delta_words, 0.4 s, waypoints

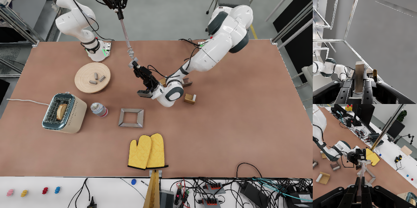R -169 385 575, 23 66 -72, -71 -39 -58, 8. L -123 524 420, -57 -74 34, 64 -67 -38, 17. Camera 931, -1 94 35, 100 1 0

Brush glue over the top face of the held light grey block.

R right 6 down 2 away 21 tipaway 2 tipright 1 close 8 L down 1 near 2 tipaway 0 close 17
